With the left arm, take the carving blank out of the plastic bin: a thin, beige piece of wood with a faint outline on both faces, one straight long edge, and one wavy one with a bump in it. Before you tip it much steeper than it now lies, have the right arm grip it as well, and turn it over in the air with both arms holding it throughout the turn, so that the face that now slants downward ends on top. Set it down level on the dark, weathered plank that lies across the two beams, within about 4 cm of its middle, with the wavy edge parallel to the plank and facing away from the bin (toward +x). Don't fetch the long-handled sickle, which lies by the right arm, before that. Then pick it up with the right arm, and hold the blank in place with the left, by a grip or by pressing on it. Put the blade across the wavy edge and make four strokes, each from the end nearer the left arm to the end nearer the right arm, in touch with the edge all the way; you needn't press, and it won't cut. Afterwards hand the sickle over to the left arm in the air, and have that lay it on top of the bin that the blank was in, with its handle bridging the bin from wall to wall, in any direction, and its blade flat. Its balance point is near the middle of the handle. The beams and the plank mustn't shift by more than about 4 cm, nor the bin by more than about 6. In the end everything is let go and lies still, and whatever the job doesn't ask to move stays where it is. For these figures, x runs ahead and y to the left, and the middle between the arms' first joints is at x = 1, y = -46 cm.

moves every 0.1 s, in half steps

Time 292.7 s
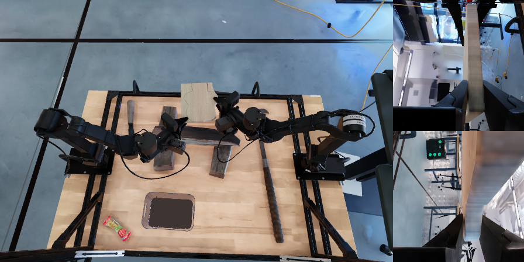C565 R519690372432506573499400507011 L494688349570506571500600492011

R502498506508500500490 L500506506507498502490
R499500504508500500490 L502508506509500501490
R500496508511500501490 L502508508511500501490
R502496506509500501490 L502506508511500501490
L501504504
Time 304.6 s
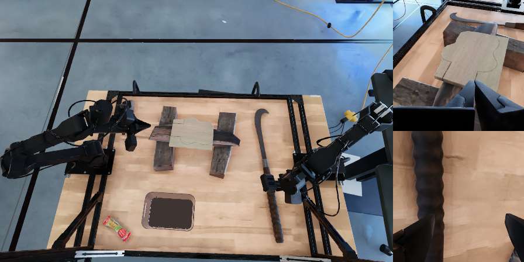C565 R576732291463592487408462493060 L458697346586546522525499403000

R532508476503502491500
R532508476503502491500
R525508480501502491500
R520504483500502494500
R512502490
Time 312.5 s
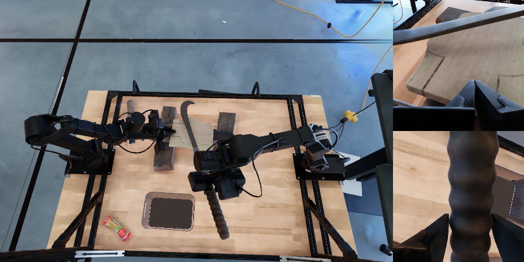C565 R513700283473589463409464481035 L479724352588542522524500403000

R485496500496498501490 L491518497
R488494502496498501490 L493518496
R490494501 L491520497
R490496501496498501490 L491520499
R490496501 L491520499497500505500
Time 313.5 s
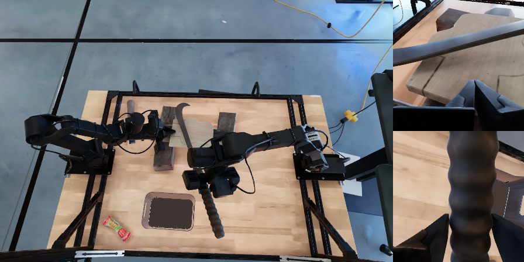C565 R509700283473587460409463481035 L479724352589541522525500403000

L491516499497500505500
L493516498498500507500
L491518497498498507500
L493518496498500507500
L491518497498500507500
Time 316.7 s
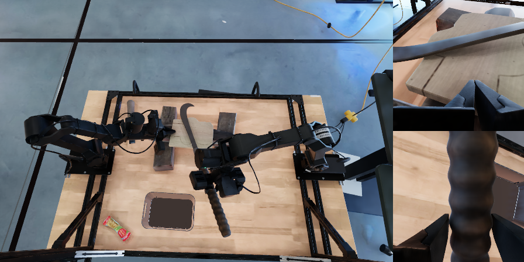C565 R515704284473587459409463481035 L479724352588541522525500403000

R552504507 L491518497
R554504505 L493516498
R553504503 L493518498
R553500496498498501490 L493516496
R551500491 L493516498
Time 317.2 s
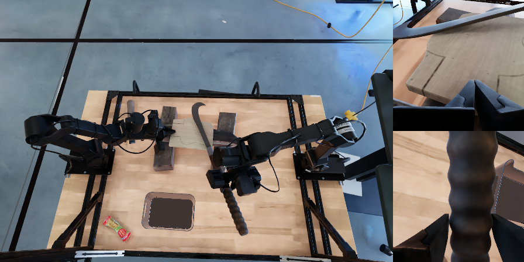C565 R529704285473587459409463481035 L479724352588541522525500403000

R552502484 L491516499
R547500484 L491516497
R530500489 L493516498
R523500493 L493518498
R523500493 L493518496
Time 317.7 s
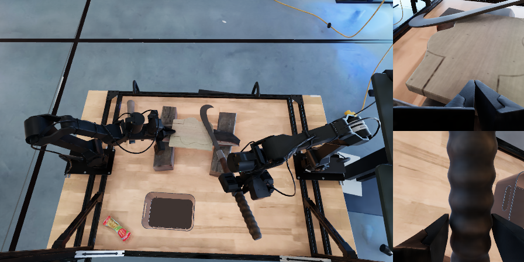C565 R538704282473587458409463480035 L479724352588541522525500403000

R523500493 L493516496
R519500494 L493514498
R513500496 L493516498
R511500495 L491518497
R509500495 L493518496
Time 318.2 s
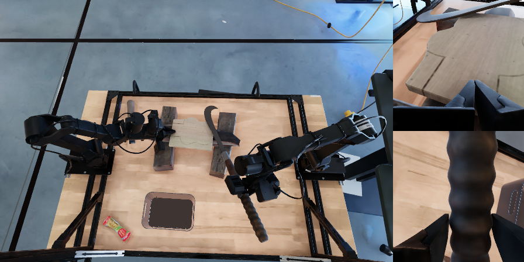C565 R543705280473587459409463480035 L479724352588541522525500403000

R508500498 L493516498
R508500498 L491518497
R510500497 L493516498
R510500497 L493516498
R504500499 L493516498
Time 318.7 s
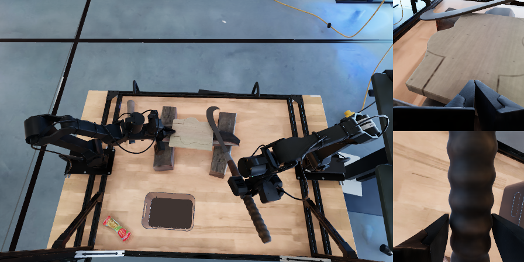C565 R545705280473587459409462480035 L479724352588541522525500403000

L493516496
L491518497
L493516498
L493516498
L493516496
L493514496
L493516498
R501502498 L493516498
R503504497 L493516498
R512508498 L493514498
R520506498 L493516496
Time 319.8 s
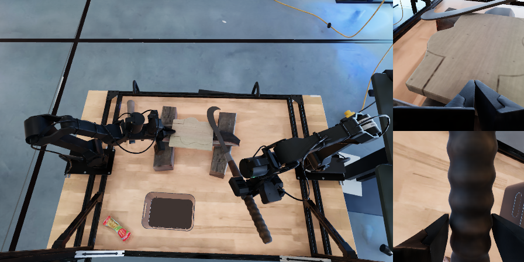C565 R546705280472587459410462480035 L479724352588541522525500403000

R528502496 L493516496
R530494495499502498490 L493516498
R495472504 L491518497
R458456513 L491518497
R436460515498498501490 L493516498
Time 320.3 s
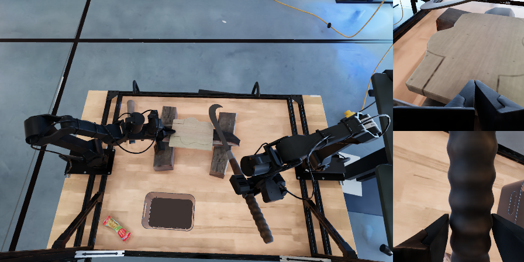C565 R544700280473587459409463482035 L479724352588541522525500403000

R431476515 L493518498
R433486512499498496490 L491518497
R430490511 L493516498
R430494509498500499490 L493518498
R431494508496498499490 L493516498
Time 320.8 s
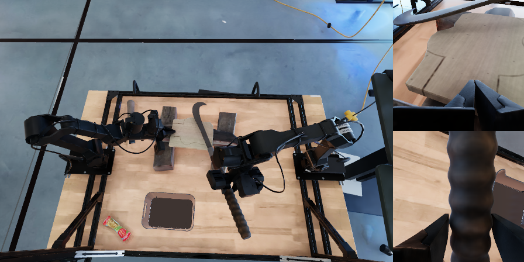C565 R526697283475587457409464481035 L479724352588541522525500403000

R431500506 L493516496
R428504505 L493516498
R432508504 L493516498
R444518500 L493516496
R452530500 L493516496
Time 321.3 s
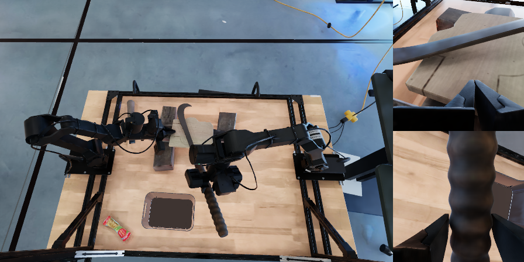C565 R510701284476586456408465481035 L479724352588541522525500403000

R475526501 L493516498
R494514502 L493516498
R519506500 L491516497
R532502503 L493516496
R544504506499500498490 L493516496
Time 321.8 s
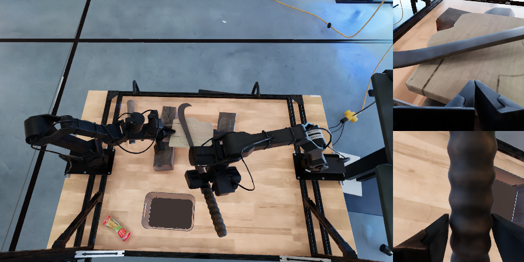C565 R512704284476586456408465481035 L479724352588541522525500403000

R546502507 L491516499
R548502506 L493518498
R548502506 L493516498
R547502504 L493516498
R547504504 L493514498
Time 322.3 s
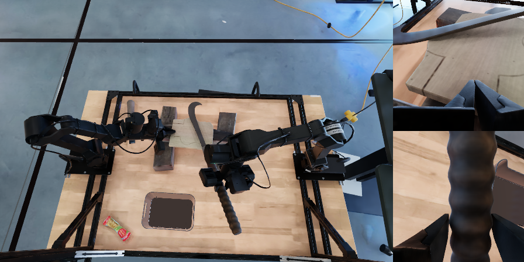C565 R524704286476586456408465481035 L479724352588541522525500403000

R546504499 L493516498
R546504492 L493516496
R546504488 L493516496
R546504486 L493516498
R543504485 L491518497
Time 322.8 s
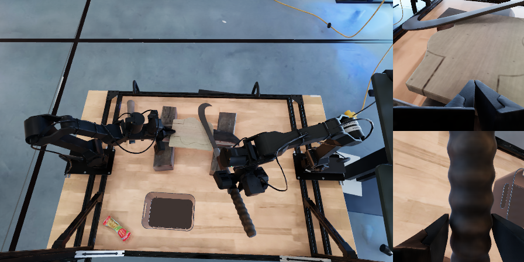C565 R535705284476586456408465481035 L479724352588541522525500403000

R542504485498500499490 L491518497
R529504491 L493518498
R523502493 L493518498
R523502493 L493516498
R523502493 L493516496
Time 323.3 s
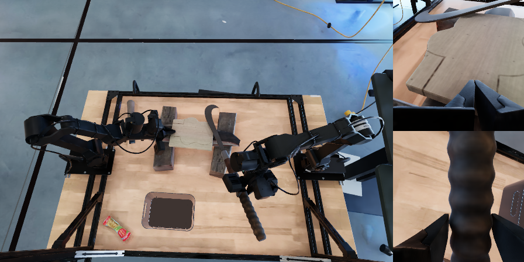C565 R542705281476586455408465481035 L479724352588541522525500403000

R519502494 L493514496
R513502496 L493516498
R511502497 L493518498
R510502497 L493516498
R510502497 L493516496
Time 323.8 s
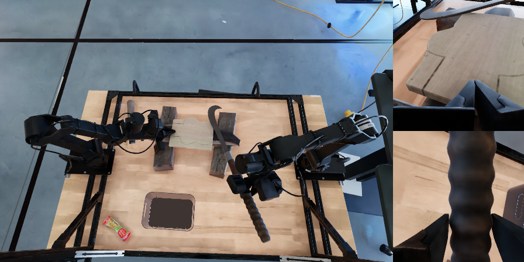C565 R545705281476586455408465481035 L479724352588541522525500403000

R510502497 L493514498
R510502497 L493516498
R508500498 L493516498
L493516496
L493514498
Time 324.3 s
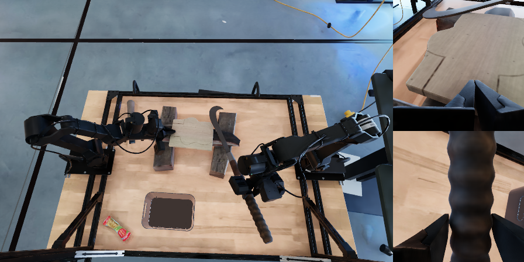C565 R547705280476586455408465481035 L479724352588541522525500403000

L493516498
L493516498
L493516496
L493516496
L493516498
L493516498
L493516498
L493516496
L493516496
R489482503 L493516498
R477466507 L493516498
R455462510 L493516498
R440470510 L493516498
R436474511 L493516496
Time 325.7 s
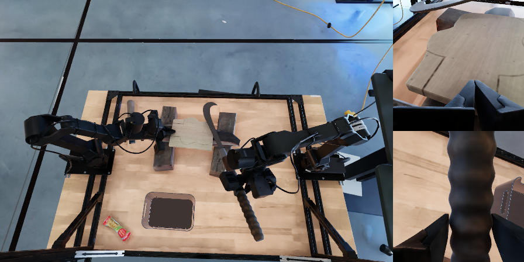C565 R537699282476586455408465482035 L479724352588541522525500403000

R434482510498498501490 L493516496
R431490508496498499490 L493516496
R429494507 L491516499
R428498505 L491516499
R427502501498498501490 L493518498
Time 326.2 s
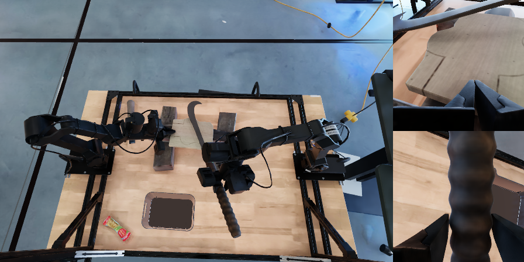C565 R519697283477585453408465482035 L479724352588541522525500403000

R431508500 L493518498
R442520501 L493518496
R450530501 L493516498
R473526500 L493516498
R491512499 L491516499
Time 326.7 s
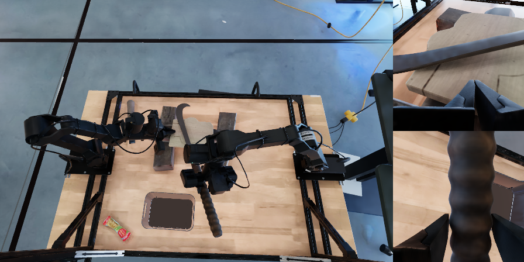C565 R508703284477585452408465482035 L479724352588541522525500403000

R517506501 L493514496
R534506502 L493514498
R544504506 L493516496
R546504507 L493516498
R548504506 L493518496
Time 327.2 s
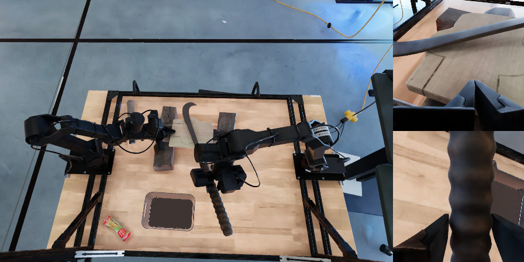C565 R517704285478585452408465481035 L479724352588541522525500403000

R550504506 L493516498
R549504504 L493516496
R549504502 L493516498
R549506496 L493516496
R547504490 L493518496
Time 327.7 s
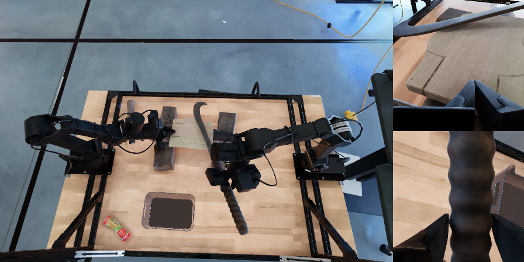C565 R529704285477585452408465481035 L479724352588541522525500403000

R548504485 L493516496
R547504484 L493516498
R547506484 L493516498
R545504484498498501490 L493516498
R545504484 L493516496
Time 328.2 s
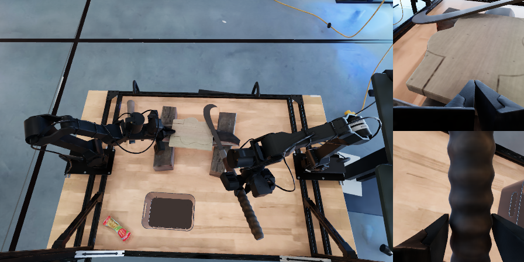C565 R541705282477585452408465481035 L479724352588541522525500403000

R547504484 L493516496
R538494488 L493518498
R527484494 L493516496
R480466504 L493516498
R441456512 L493516498
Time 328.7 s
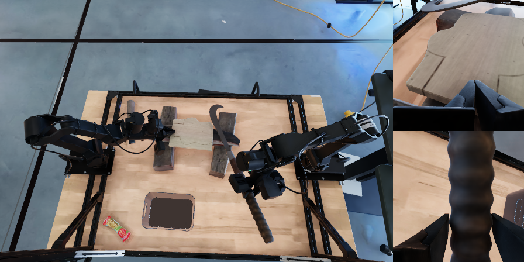C565 R544701281478585452408465481035 L479724352588541522525500403000

R423464515496500501490 L493516498
R426480512 L493514496
R431488508498498499490 L493514496
R428492505498498499490 L491516499
R428496503 L493516498
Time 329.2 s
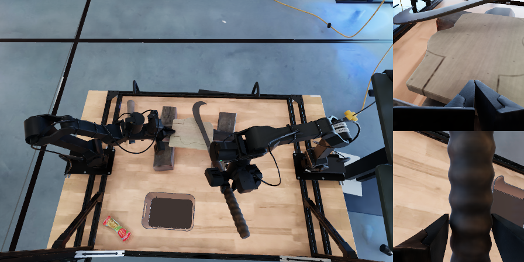C565 R525697283478584449408465482035 L479724352588541522525500403000

R428498505496498499490 L493518498
R430506503 L493518496
R431514500 L493516498
R442516501 L493516498
R465520500 L493516498
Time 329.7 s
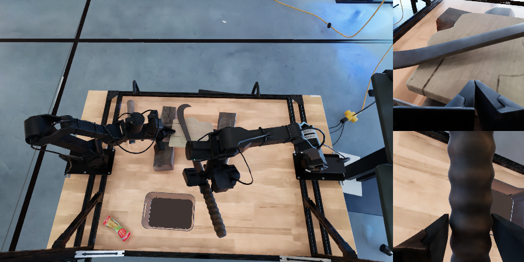C565 R510700284479583448408465482035 L479724352588541522525500403000

R479524500 L493516496
R498520499 L493514496
R510510499 L493516498
R530504503 L493516498
R544504506 L493516498
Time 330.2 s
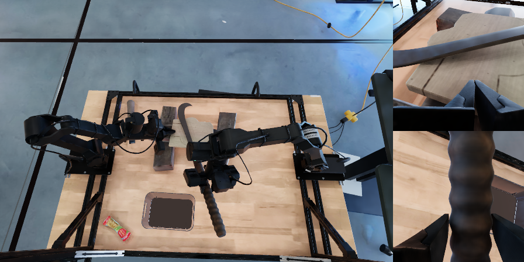C565 R512704284479583448408465481035 L479724352588541522525500403000

R548504506 L493514496
R550504506 L493516498
R548502506 L493516498
R550504506 L493516498
R549504502 L493516498
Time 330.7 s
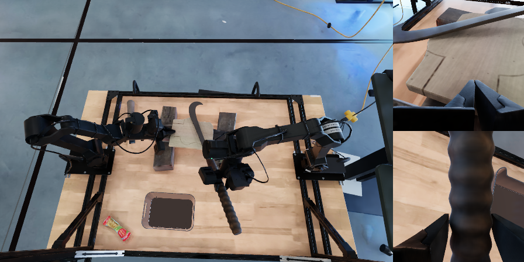C565 R524704286479583448408465481035 L479724352588541522525500403000

R549504496 L493516496
R547504490 L493514496
R546506486 L493514498
R547506484 L493516498
R545506484 L493516498
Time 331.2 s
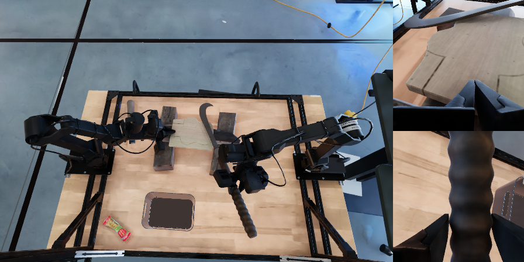C565 R536705283479583448408465481035 L479724352588541522525500403000

R529502491 L493516496
R524502491 L493516496
R522500491 L493516498
R524502491 L493518496
R519502494 L493516498
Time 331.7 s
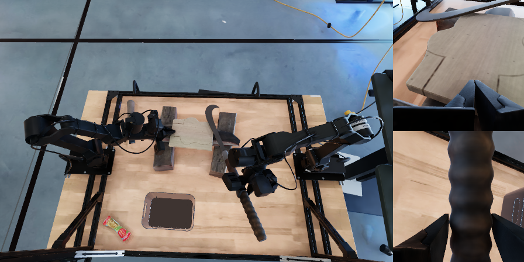C565 R542705281479583448408465481035 L479724352588541522525500403000

R515502495 L493516496
R513502496 L493516498
R513500494 L493516496
R511500495 L493516498
R509502495 L493516496
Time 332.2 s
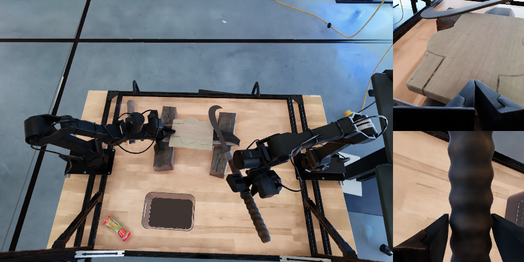C565 R546705280479583448408465481035 L479724352588541522525500403000

R508502498 L493516498
R508502498 L493514496
L493516498
L493516498
L493516498
L493514496
L493514496
L493516498
L491516499
L493518498
R490484503 L493516498
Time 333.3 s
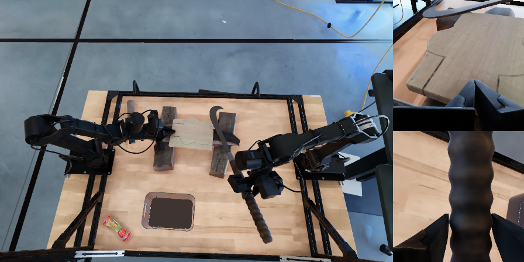C565 R546705280479583448408465481035 L479724352588541522525500403000

R477466507 L493516498
R455460510498498501490 L493514498
R439468512 L493516496
R438476510 L493516498
R436484509498500501490 L493518498
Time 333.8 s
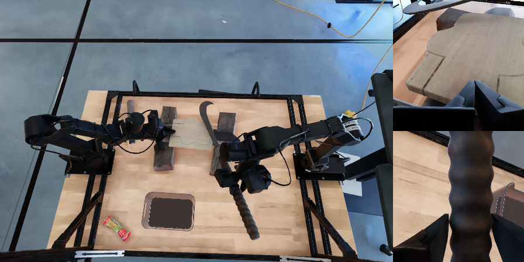C565 R534698282479582447408465482035 L479724352588541522525500403000

R431490506496500501490 L493516498
R429492507 L493514496
R430498505496498501490 L493514496
R430504503 L493514498
R430506503 L493516498
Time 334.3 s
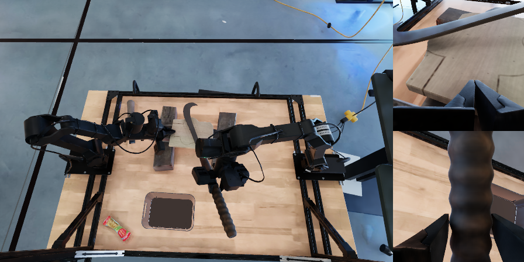C565 R516698283479581445408464482035 L479724352588541522525500403000

R440516502 L493516498
R448528499 L493516496
R473528500 L493518496
R494516500 L493518496
R519506500 L493518498
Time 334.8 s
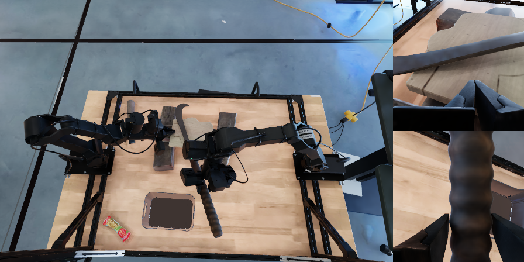C565 R508703284479581445409464482035 L479724352588541522525500403000

R533504505 L491516499
R544504506 L493516498
R548504506 L493516498
R550504506 L493518496
R548504506 L493514496
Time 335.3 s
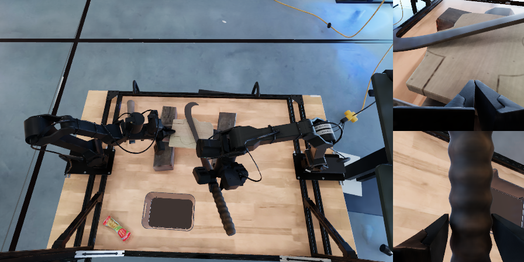C565 R519704285479581445408464482035 L479724352588541522525500403000

R549504504 L493514498
R549504502 L493516498
R549504496 L493516498
R547504490 L493516496
R548504485 L493514498
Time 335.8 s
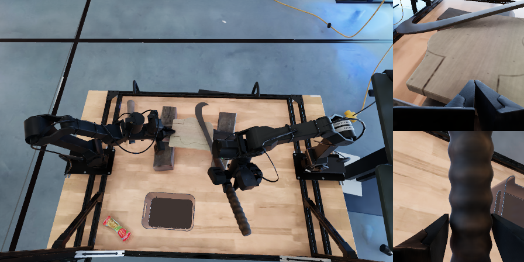C565 R531704285479581445409464482035 L479724352588541522525500403000

R546506486 L493516496
R547506484 L493518498
R547506484 L493516498
R547504484 L493516498
R548504485 L493514496
